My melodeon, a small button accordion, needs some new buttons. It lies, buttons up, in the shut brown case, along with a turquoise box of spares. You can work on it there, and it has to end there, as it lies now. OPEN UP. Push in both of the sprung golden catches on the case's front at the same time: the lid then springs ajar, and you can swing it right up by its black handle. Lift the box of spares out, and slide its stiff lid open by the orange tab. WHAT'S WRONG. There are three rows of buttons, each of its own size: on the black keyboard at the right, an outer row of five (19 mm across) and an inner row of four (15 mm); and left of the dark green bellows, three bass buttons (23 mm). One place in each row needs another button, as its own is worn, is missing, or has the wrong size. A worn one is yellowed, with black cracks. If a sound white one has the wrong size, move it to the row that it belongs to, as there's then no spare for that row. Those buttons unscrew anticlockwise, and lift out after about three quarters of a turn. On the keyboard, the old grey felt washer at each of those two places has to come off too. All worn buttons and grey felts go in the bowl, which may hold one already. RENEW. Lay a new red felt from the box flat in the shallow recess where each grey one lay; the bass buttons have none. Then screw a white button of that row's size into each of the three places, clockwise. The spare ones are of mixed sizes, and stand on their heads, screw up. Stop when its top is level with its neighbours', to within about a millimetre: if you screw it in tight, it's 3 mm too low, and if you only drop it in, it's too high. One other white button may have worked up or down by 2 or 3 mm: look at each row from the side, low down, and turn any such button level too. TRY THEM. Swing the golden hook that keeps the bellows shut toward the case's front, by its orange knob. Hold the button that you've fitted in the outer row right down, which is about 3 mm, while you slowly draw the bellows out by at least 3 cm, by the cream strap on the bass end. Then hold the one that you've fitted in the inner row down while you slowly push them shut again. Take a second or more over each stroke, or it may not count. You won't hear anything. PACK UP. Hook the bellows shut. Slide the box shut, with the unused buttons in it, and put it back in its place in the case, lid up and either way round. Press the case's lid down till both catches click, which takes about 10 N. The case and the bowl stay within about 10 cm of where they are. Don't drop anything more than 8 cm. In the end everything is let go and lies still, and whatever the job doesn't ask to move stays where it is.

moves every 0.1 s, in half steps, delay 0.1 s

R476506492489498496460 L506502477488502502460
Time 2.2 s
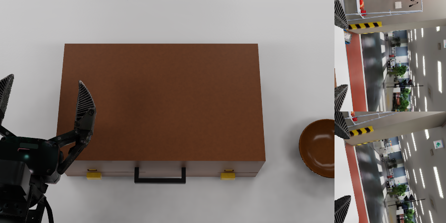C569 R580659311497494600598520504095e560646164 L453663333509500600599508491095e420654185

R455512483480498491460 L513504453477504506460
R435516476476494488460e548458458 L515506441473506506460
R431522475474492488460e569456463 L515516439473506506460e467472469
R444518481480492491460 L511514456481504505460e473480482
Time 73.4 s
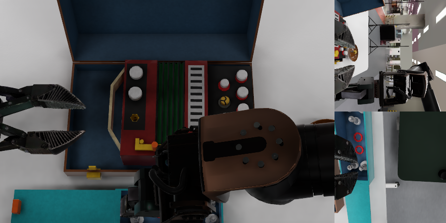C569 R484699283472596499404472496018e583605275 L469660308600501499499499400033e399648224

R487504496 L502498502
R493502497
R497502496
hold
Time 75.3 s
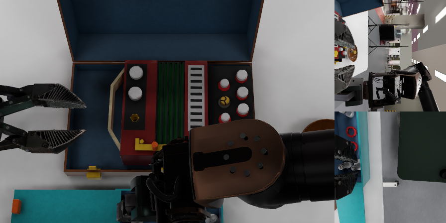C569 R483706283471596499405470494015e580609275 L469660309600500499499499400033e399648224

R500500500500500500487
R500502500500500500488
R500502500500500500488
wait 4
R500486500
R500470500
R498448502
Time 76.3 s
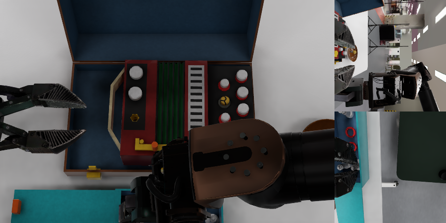C569 R483705282471596498405471494012e581608275 L469660309600500499499499400033e399648224

R497434505
R497432509501500516490
R500436512501502530490
R510444515501504534490
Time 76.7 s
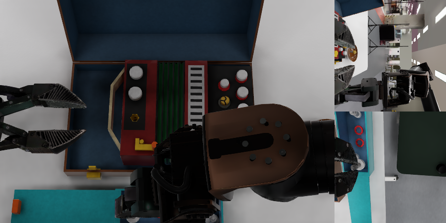C569 R483692283461592498408461495012e588604273 L469660309600500499499499400033e399648224

R508446515502502538490
R511450518500502538490e571504448 Le490492504
R515452520498504539490e562506447 Le488492504
R516454526498504539490 L510502498
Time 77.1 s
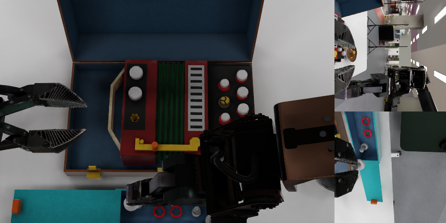C569 R484681286436577499423436496012e602603264 L469660309600500499499499400033e399648225

R519456529500504536490 L520500499
R521458533500504536490 L524500496
R521460533500504538490 L518500497
R524464539500504538490 L522500499
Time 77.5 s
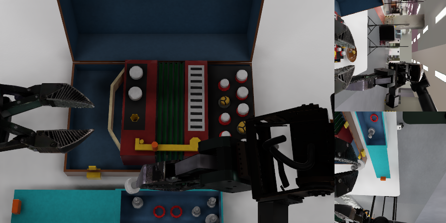C569 R486673291419559500441419497012e609603258 L472660309600500499499499400033e399648225

R526468538498502537490 L528500498
R527470540498502537490 L526498496
R527472542500504536490e498526490 L518498497
R527476542500504536490e491530495 L514500500
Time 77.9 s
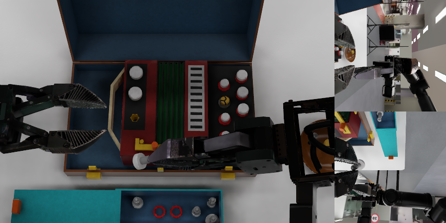C569 R491666298406533500467406498012e610605255 L477660308600500499499499400033e400648225

R527476542498502537490 L514500500
R527480544498502537490 L510500498
R525484543497502533490 L506500497
R517494530497502521490
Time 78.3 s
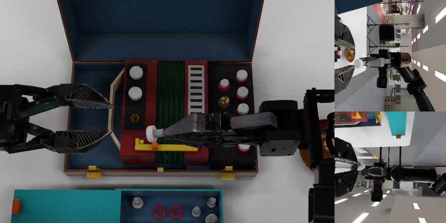C569 R497660306400503501497400500012e607611256 L479660309600500499499499400033e401649225

R506498515499502508490 L510500498
R503498506 L516500499
R500498502 L522500499
L522498499
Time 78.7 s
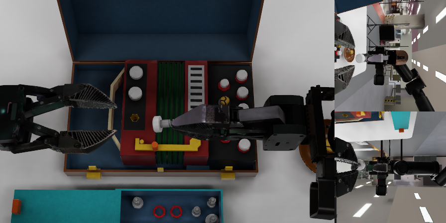C569 R498660308400500502500400500012e605613257 L481660309600501499499499400033e402649225

R498496500 L520498497
R500496502 L518498497
L514500498
L514500498
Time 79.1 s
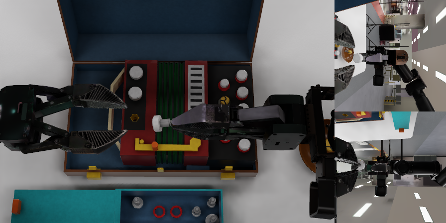C569 R497660308400500501500400500012e605613257 L484660308600500499499499400033e403650225

L516498499
L514498498
L508498499
hold
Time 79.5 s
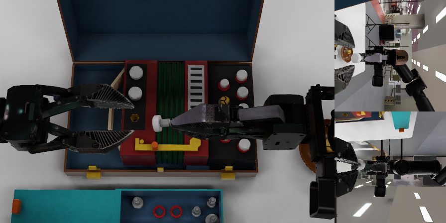C569 R497660308400500501500400500012e605613257 L486660308600500499499499400033e403650225

hold
hold
hold
hold
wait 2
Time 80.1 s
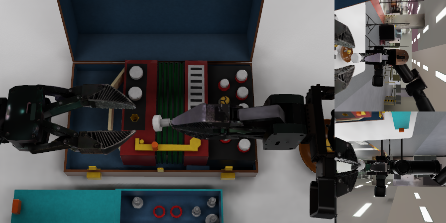C569 R497660308400500501500400500012e605613257 L487660308600500499499499400033e404650226

hold
L502502500501500496500
L506504499501500492500
L512510496499500484500
L515512496499500478500
L520514497497500478500
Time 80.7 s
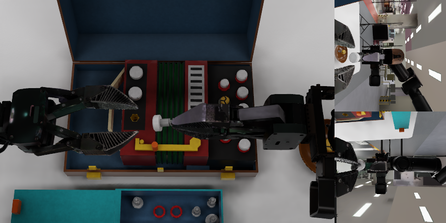C569 R497660308400500501500400500012e605613257 L488660308600492498499501400033e407652226

L518512499497500484500
L514506500498500488500
L512504500499500492500
L514502500
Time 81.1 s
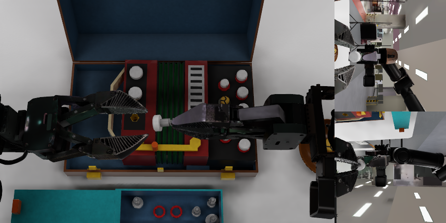C569 R497660308400500501500400500012e605613257 L491662307598481499498500400033e414655226

L512500500
L510500500
L510500498
L508500499500500498477
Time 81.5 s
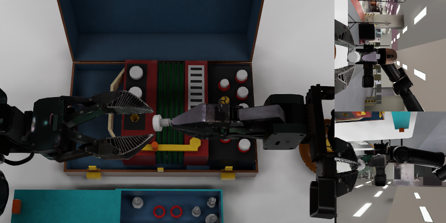C569 R497660308400500501500400500012e605613257 L493662308598481499499500400033e415656227

L504500499500500498477
L502502498500500500482
L500502500500500500489
L500502500500500500489
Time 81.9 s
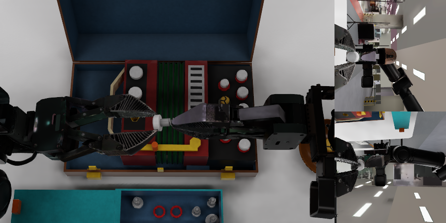C569 R498660308400500501500400500012e605613257 L494662308598480499499500400022e416656227

L500502500500500500489
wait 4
R500500500500500500514
R500500500500500500511
R500500500500500500510
hold
hold
